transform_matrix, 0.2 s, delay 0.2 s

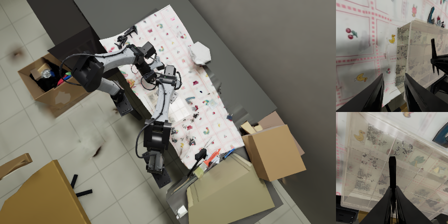R 241 74 68, -2 -1 -100, 42 -91 0, 8. L 226 197 60, 19 -51 -84, 2 -85 52, 37. Camera 119 -153 1016, 9 16 -98, 87 -50 0
right matrix: 0.907 0.420 -0.018 0.241 0.420 -0.907 -0.008 0.074 -0.020 -0.001 -1.000 0.068; gripper: 0.008
left matrix: 0.982 0.024 0.188 0.226 0.119 -0.852 -0.510 0.197 0.148 0.523 -0.839 0.060; gripper: 0.037

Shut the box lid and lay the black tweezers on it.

right matrix: 0.907 0.420 -0.016 0.242 0.420 -0.907 -0.004 0.074 -0.016 -0.003 -1.000 0.080; gripper: 0.040
left matrix: 0.982 0.025 0.188 0.226 0.119 -0.852 -0.509 0.197 0.148 0.522 -0.840 0.060; gripper: 0.036
